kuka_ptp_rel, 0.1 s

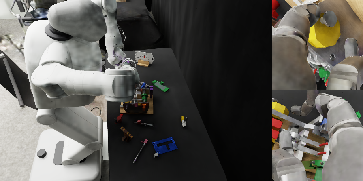R joints 120 -23 -47 112 65 -37 -17, 321 53 182, -2 90 -43, 26 42 87, 48, tips -51 -67 200, -48 -125 200, -24 -78 97, -5 -82 91, 16 -87 80. L joints 99 -43 -59 107 -73 -37 -10, 318 128 81, -13 -39 -91, 99 -13 -9, 46, tips -50 67 199, -48 122 199, -25 77 99, -5 79 94, 14 83 85. Camera 259 -829 1058, 8 68 -73, 99 -12 0

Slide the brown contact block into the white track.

R: GRIP(49.6)
L: PTP_REL {A1 -0.01, A2 -0.17, A3 -0.11, A4 -0.12, A5 -0.02, A6 -0.02, A7 0.27}
L: GRIP(49.4)
